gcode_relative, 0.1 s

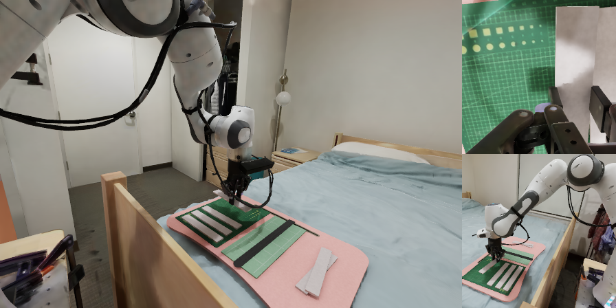R 641 86 94, 1 2 -100, -100 -1 -1, 30. Camera 156 -421 458, 64 72 -26, 76 -65 7

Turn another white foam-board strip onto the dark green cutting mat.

G91 G1 X-0.2 Y-0.4 Z-9.9 A0.1 B0.2 C-0.1 S0.1
